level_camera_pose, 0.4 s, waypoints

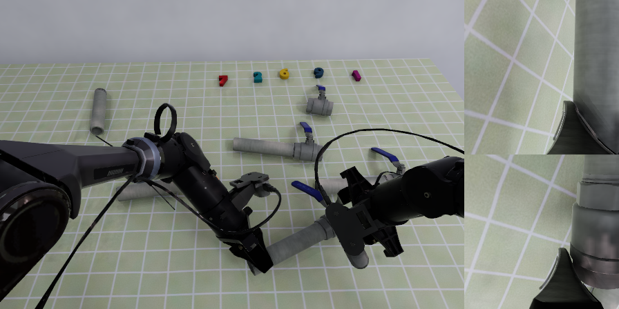R 195 493 243, -18 93 32, -40 -37 84, 43. L 35 491 169, 58 66 -48, 32 -72 -62, 32. Camera 551, -2 78 62, 100 2 0
R549623311482593532460463584043 L509623292558566452532428438032

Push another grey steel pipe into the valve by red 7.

R548627311482593533460463584030 L509627293549583474539453421021
